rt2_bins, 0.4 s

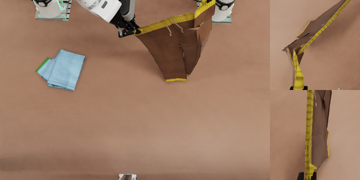R 429 27 419, -5 59 -81, 99 -5 -9, 12. L 434 232 590, -6 11 -99, -82 -57 -1, 12. Camera 873 28 1040, -32 -1 -95, -2 100 0

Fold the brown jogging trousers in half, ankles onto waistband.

0 128 128 128 128 128 128 254 128 128 128 128 128 128 255
